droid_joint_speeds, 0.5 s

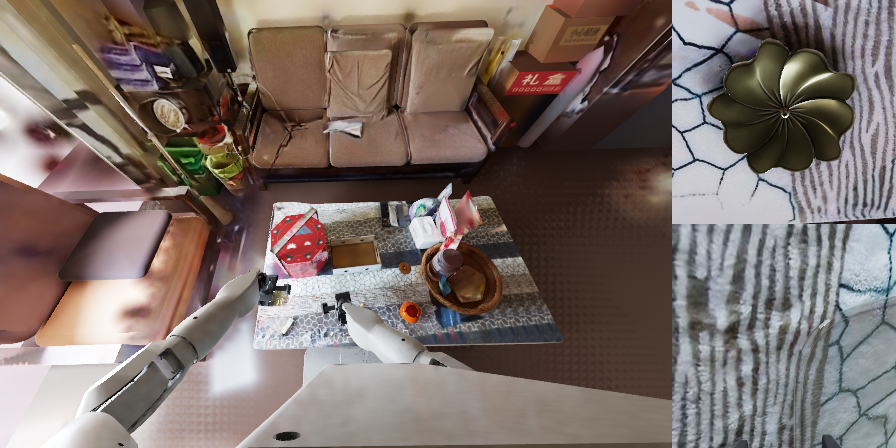R joints -6 -5 56 51 53 -29 13, 382 46 32, 48 8 -87, 86 16 49, 26. L joints 10 42 -49 -66 -33 11 48, 396 374 94, -1 0 -100, -100 6 1, 89. Torso joints -247. Base. Camera 158 59 1100, 52 1 -86, -1 -100 -2

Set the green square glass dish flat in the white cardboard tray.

[-0.04, 0.06, -0.01, -0.13, -0.01, 0.05, -0.06, 0.72, 0.00, 0.00, 0.00, 0.00, 0.00, 0.00, 0.00, 0.01, 0.000, 0.000, 0.000, 0.000]
